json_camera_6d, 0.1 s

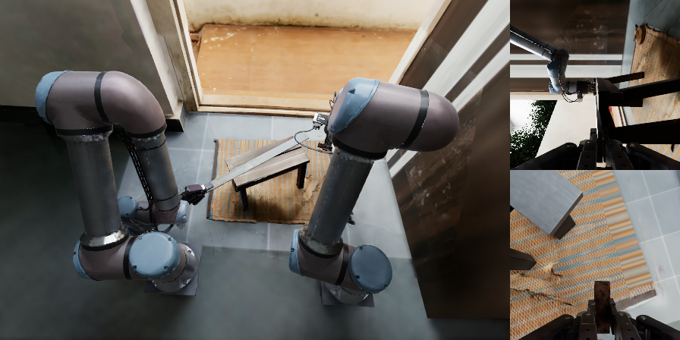R 312 -104 1213, -2 47 88, 36 -82 45, 18. L -170 62 1038, 85 -46 25, -1 47 88, 7. Camera 1153, 1 -47 -88
{"right": {"position": [0.312, -0.104, 1.213], "rotation": [-0.934, -0.322, 0.155, 0.357, -0.820, 0.448], "gripper": 0.018}, "left": {"position": [-0.170, 0.062, 1.038], "rotation": [0.520, 0.758, -0.394, -0.012, 0.468, 0.884], "gripper": 0.007}}

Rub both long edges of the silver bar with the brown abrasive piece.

{"right": {"position": [0.275, -0.154, 1.127], "rotation": [-0.992, 0.100, -0.075, -0.123, -0.876, 0.466], "gripper": 0.000}, "left": {"position": [-0.169, 0.059, 1.035], "rotation": [0.520, 0.758, -0.393, -0.012, 0.467, 0.884], "gripper": 0.000}}
